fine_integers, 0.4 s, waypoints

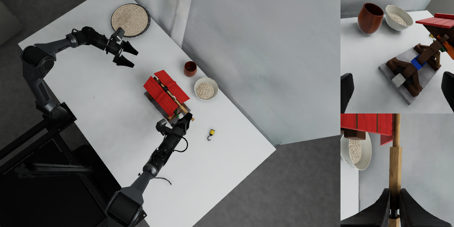R 466 -149 207, 93 28 -23, 24 0 97, 11. L 457 249 170, 46 -78 -43, -63 -63 46, 96. Camera 259 -277 1132, 16 20 -97, 77 -64 0
46620,-14929,20673,12732,15852,13191,1100,45711,24884,17013,20940,-5322,9672,9635

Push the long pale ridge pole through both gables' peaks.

46583,-13492,20717,12693,15897,13229,0,45706,24884,16994,20949,-5332,9667,9672
